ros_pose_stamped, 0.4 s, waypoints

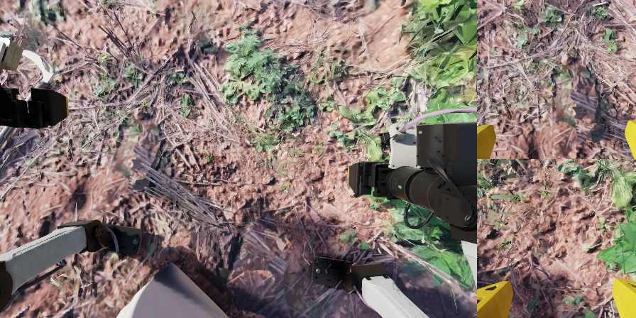R 249 -290 259, 29 5 -96, 15 -99 0, 72. L 277 391 341, 45 -1 -89, 0 -100 2, 94. Camera 142 -15 762, 19 3 -98, 15 -99 0
right_pose: {position: {x: 0.2492, y: -0.2902, z: 0.2595}, orientation: {x: -0.986, y: -0.076, z: -0.148, w: 0.014}}
right_gripper: {position: 0.0721}
left_pose: {position: {x: 0.2770, y: 0.3909, z: 0.3411}, orientation: {x: 0.973, y: 0.001, z: 0.232, w: 0.008}}
left_gripper: {position: 0.0944}

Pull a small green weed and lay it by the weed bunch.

right_pose: {position: {x: 0.2286, y: -0.1898, z: 0.1419}, orientation: {x: -0.995, y: -0.099, z: -0.007, w: -0.005}}
right_gripper: {position: 0.0551}
